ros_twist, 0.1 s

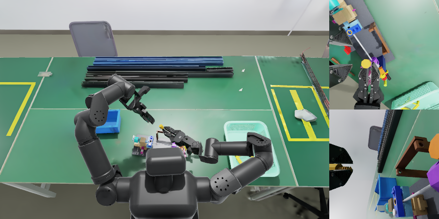R 408 4 245, 62 72 -30, -77 63 -8, 12. L 433 88 320, -18 -49 -85, -53 -68 50, 37. Camera -161 -12 1384, 54 1 -84, 1 -100 -1

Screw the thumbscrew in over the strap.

right_twist: {linear: {x: -0.001, y: 0.088, z: 0.009}, angular: {x: 0.00, y: -0.14, z: 0.35}}
right_gripper: {position: 0.000}
left_twist: {linear: {x: 0.000, y: 0.000, z: 0.000}, angular: {x: 0.00, y: 0.00, z: 0.00}}
left_gripper: {position: 0.036}
